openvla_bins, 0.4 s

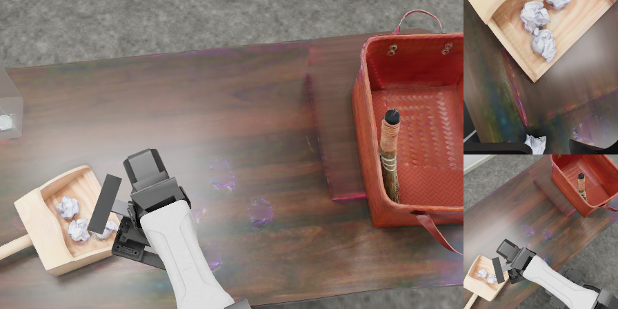R -114 156 994, -30 32 90, 24 -89 40, 74. Camera 1050, 0 -39 -92

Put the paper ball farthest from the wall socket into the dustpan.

141 136 125 129 137 139 254
